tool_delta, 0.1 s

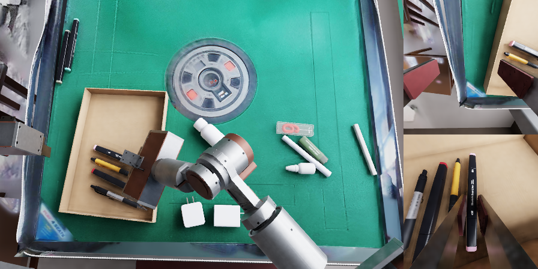R -188 738 116, -60 77 23, 37 0 93, 14. L -395 653 125, -1 100 0, 100 1 -3, 84. Camera 763, -2 97 24, 100 2 0

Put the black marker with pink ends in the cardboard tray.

R497504502499500501514 L500500500500500500500
